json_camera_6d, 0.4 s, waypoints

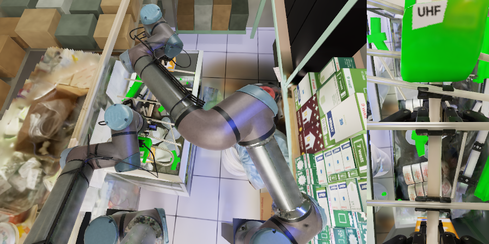R -97 -292 1070, 6 29 95, -99 -13 11, 17. L -159 21 923, 9 11 99, -99 -14 10, 17. Camera 984, -6 -39 -92
{"right": {"position": [-0.097, -0.292, 1.070], "rotation": [-0.160, 0.947, -0.279, -0.985, -0.135, 0.106], "gripper": 0.017}, "left": {"position": [-0.159, 0.021, 0.923], "rotation": [-0.149, 0.984, -0.100, -0.985, -0.139, 0.101], "gripper": 0.017}}

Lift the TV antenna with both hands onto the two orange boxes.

{"right": {"position": [-0.096, -0.293, 1.070], "rotation": [-0.160, 0.948, -0.276, -0.985, -0.135, 0.105], "gripper": 0.000}, "left": {"position": [-0.159, 0.022, 0.925], "rotation": [-0.147, 0.984, -0.102, -0.985, -0.137, 0.100], "gripper": 0.000}}
